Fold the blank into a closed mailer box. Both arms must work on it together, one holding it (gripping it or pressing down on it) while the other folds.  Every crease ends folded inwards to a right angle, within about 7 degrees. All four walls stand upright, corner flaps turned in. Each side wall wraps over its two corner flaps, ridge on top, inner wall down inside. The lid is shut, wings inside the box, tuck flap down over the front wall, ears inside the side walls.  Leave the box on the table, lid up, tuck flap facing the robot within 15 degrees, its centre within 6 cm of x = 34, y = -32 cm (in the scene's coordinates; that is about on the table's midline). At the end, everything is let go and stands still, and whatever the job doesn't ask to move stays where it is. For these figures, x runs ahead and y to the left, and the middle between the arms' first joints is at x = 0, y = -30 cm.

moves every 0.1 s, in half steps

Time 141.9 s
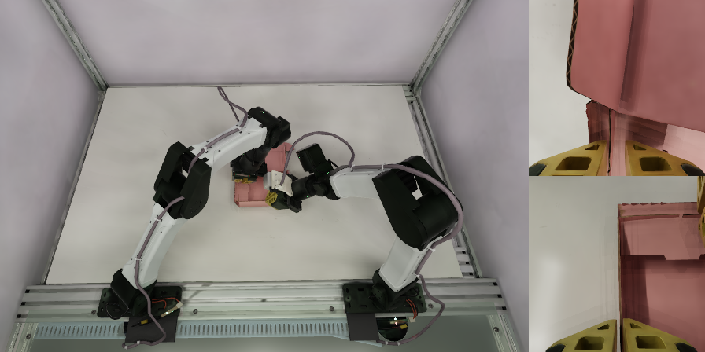C561 R500704344420560497498501600001 L481704361466594496594535503008

L497504494
L498504493
L500504494
L500504494
L498504496
L498504496
L498504496
L498504496
L498504496
L498504496
L500504494
L500504494
L500504494
L499484499499500499506
L497466503501500499506
L506464511514502488510
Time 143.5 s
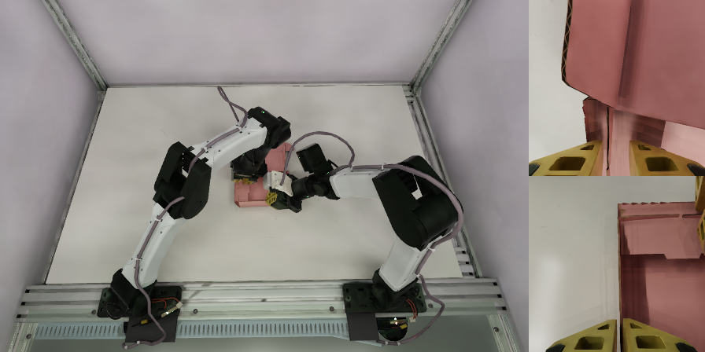C561 R500704344420560497498501600001 L481704361466594495594534503013

L515464519526504478506
L516462518539506471509
L516456518543506466506
L520458525538506472509
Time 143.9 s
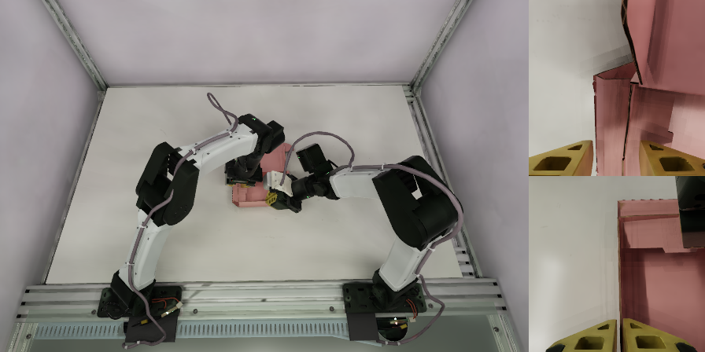C561 R500704344420560497497501600001 L479704357471596501596528505025

L529458539533504477506
L535456544531504479500
L535450544528504480500
L534448543528504480500
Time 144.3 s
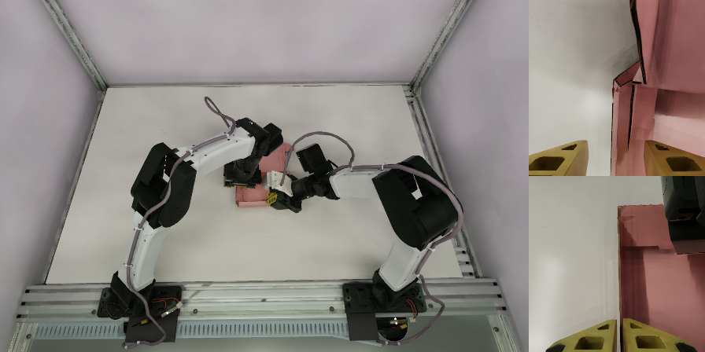C561 R500704344420560497497501600001 L479705357473596503596527505030

L532446542526504481500
L529448539525504482500
L523452533522504485500
L518462525518502490500
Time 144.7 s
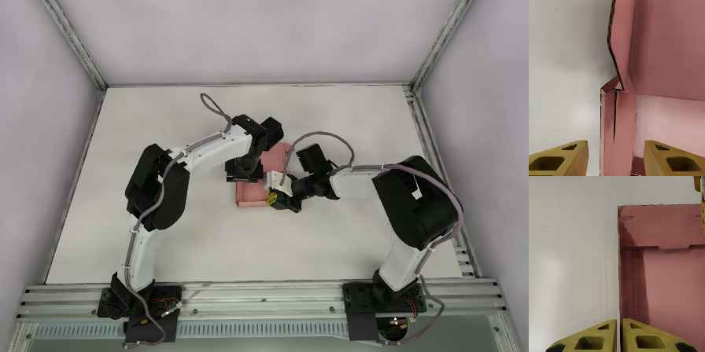C561 R500704344420560497497501600001 L482700361480597511598520506030

L510478518511502497500
L504494510
L500502506
L497506500
